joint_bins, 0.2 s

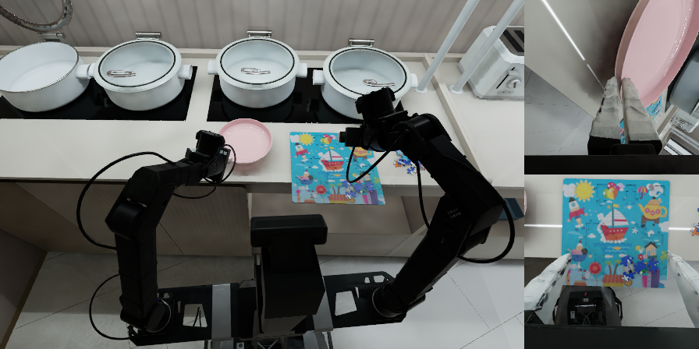R joints 22 99 -107 59 -18 21, 356 -241 244, 65 -4 -76, -8 -100 -1, 99. L joints -27 115 -68 -3 -2 -89, 433 115 59, 62 -33 -71, 62 -34 71, 4. Camera -113 44 809, 54 -4 -84, -6 -100 0

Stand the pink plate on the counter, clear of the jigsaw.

128 128 128 128 128 128 255 137 126 147 109 132 123 0
